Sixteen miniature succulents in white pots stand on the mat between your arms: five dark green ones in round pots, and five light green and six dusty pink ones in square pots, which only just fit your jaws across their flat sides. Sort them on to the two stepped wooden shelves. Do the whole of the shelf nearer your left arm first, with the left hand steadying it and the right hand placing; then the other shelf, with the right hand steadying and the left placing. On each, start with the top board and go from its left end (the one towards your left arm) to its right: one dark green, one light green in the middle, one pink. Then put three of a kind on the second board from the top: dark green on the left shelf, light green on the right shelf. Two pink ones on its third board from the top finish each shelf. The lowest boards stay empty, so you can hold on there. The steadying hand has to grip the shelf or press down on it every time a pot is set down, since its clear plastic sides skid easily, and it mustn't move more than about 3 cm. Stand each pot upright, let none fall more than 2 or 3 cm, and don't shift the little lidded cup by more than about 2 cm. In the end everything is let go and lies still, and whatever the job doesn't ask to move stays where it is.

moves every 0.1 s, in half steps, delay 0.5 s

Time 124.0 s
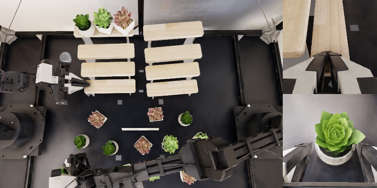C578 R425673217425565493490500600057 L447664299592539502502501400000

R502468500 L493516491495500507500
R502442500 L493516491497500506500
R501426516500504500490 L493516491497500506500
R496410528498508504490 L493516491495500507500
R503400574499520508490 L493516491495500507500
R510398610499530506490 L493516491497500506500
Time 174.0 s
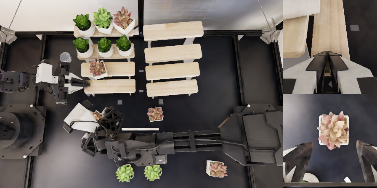C578 R457656263459586529559501581057 L447664299592539502502502400000

R503528508 L493516489494500505500
R503520508 L495516488494500505500
R501508508 L495516488495500507500
R500504504 L495516488497500506500
L493518491497500506500
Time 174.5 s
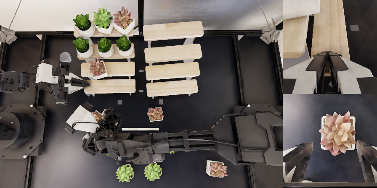C578 R456663262459586529558501581057 L447664299592539502502502400000

L493516489495500507500
L493518489495500507500
L495516488495500507500
R496518502 L495516488495500507500
R492540505 L493516491497500506500
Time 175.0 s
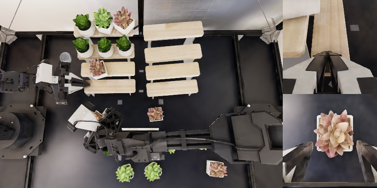C578 R457666264460587530559500580057 L447664299592539502502501400000

R495546507 L493516491497500506500
R495540508 L493516491495500507500
R497524506 L495516488495500507500
R498512504 L495516488497500506500
L493516489495500507500
L493516491495500507500
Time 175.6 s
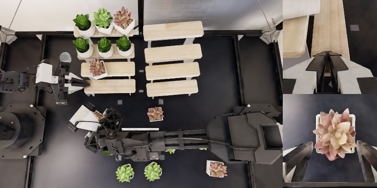C578 R456671264461587529559500581057 L447664299592539502502502400000

L493516489495500507500
L493516489494500505500
L493516489494500505500
L495516488495500507500
L493518489497500506500
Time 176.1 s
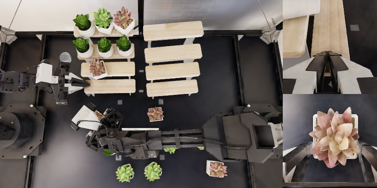C578 R456674265461587529559500581057 L447664299592539502502502400000

L495516488497500506500
L493516489495502507500
R500498498500502500472 L493516489495500507500
R500500498500502498472 L495516490497500506500
R500498498500500500480 L495516488497500506500
R500500498500500500480 L493516491495500507500
R500500498500500500480 L493516489495500507500
R502472498 L493516491495500507500
R502444500 L495516488497500506500
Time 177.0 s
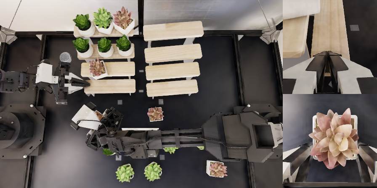C578 R456674265461587530560499580050 L447664299592539502502501400000

R509424515500506502490 L495516488497500506500
R515408531498516504490 L493516491495500507500
R536396567501534506490 L493516489495500507500
R557394601500550504490 L493514491495500507500
R577394620502558504490 L495514488497502506500
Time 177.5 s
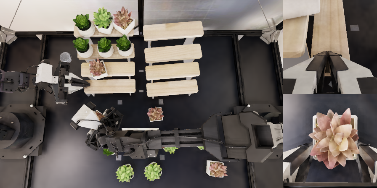C578 R457674265463588530560498580050 L447664299592539502502502400000

R589400623502560504490 L495516488496502504500
R586416607502554502490 L495516488496500504500
R580432591500548500490 L495516490494500505500
R551464580500532500490 L495516488495500507500
R525486576502520502490 L493516489495500507500
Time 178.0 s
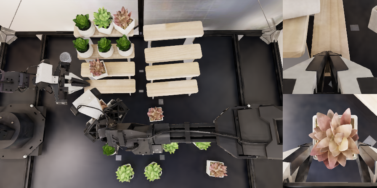C578 R465656278471588539579499561050 L447664299592539502502501400000

R511498559502508502490 L495516488495500507500
R506500544 L495516490495500507500
R502502522 L495516490495500507500
R501502510 L493516491495500507500
R502502504 L495516488497500506500
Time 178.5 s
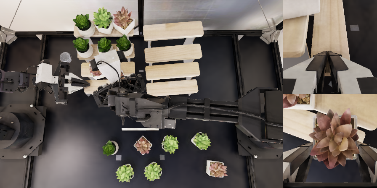C578 R479646298485588546594499534050 L447664299592539502502502400000

L495516488497500506500
L495516488495500507500
L493514489495500507500
L493514489495500507500
L493514491496500504500
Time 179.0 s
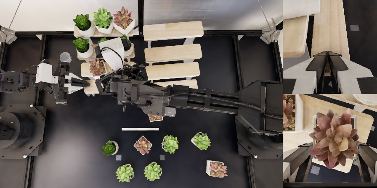C578 R479646303484587546595500532050 L447664299592539502502501400000

L495516488494500505500
L495516488494500505500
L495516488494502505500
L495516488497502506500
L495516490497500506500
L495516490497500506500
R495508507 L493516491497500506500
R491516517498502500490 L493516489497500506500
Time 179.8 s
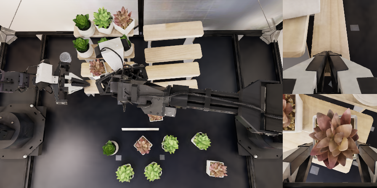C578 R479646304484587547595500532050 L447664299592539502502501400000

R491518517 L495516488497502506500
R493514515 L495516488497502506500
R495504508 L493516491497500506500
R496504504 L493516491497500506500
R498504504 L495516488497500506500
R498504504 L495516490497500506500
R498504504 L493516489497500506500
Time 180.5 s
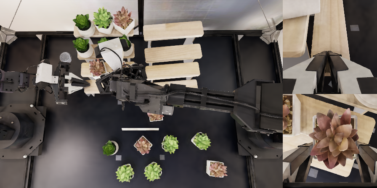C578 R479649305485587546595499533050 L447664299592539502502501400000

R498504504 L493516489497500506500
R498504504 L493516489497500506500
R500504504 L493516489497500506500
R500504502 L493516489497500506500
R502504502 L493514489497500506500
R502504502 L493514489497500506500
R502504502 L493516489497502506500
